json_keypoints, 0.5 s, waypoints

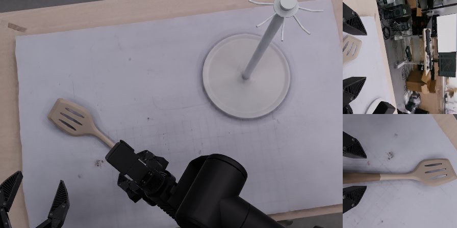R 317 122 43, 34 34 -88, 68 -73 -2, 51. L 296 276 245, 88 -32 -34, -34 -94 -1, 75. Camera 215 52 1092, 20 -3 -98, -13 -99 0
{"right": {"points": [276.5, 81.3, 148.5, 293.2, 147.7, 43.7, 341.4, 96.1, 42.5]}, "left": {"points": [190.4, 314.1, 286.0, 280.3, 231.2, 244.4, 312.7, 320.9, 244.9]}}

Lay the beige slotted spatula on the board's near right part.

{"right": {"points": [286.6, 85.0, 125.6, 320.6, 131.1, 19.7, 334.3, 116.6, 19.6]}, "left": {"points": [190.4, 314.0, 286.0, 280.3, 231.3, 244.3, 312.5, 320.9, 244.8]}}
